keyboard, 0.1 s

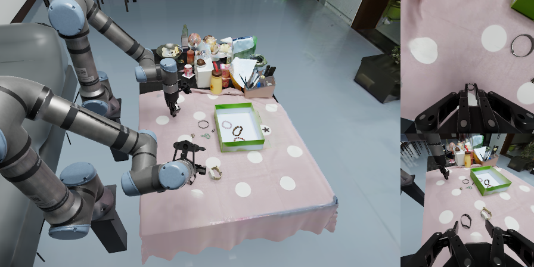R -39 831 615, 12 74 66, 98 0 -17, 71. L -146 969 1070, 0 100 0, 53 0 -85, 20. Camera 996, 0 72 69, 100 0 0

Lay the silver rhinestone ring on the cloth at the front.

L> f4 x12
